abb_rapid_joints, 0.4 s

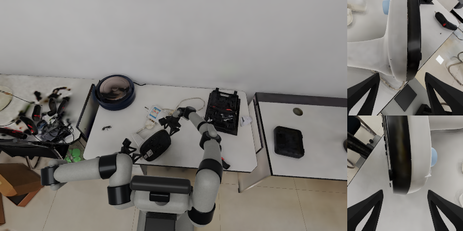R joints -56 6 -66 -43 6 -14 -80, 455 18 134, -43 36 -83, 80 57 -17, 67. L joints -23 90 -73 -116 57 -18 -22, 292 194 132, 44 -73 -53, -66 -66 36, 67. Camera -121 -34 1284, 52 2 -85, 7 -100 2
T_ROB_R: MoveAbsJ [-55.7,6.4,-66.0,-42.9,5.7,-14.2,-80.0], vmax, fine, tool0;
T_ROB_R: g_MoveTo 66.5;
T_ROB_L: MoveAbsJ [-22.7,89.7,-72.6,-116.3,57.5,-17.7,-22.2], vmax, fine, tool0;
T_ROB_L: g_MoveTo 67.1;

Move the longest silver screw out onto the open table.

T_ROB_R: MoveAbsJ [-58.5,16.3,-70.0,-52.1,15.4,-4.8,-70.0], vmax, fine, tool0;
T_ROB_R: g_MoveTo 62.3;
T_ROB_L: MoveAbsJ [-15.6,88.5,-74.6,-111.9,54.4,-31.6,-22.0], vmax, fine, tool0;
T_ROB_L: g_MoveTo 67.8;
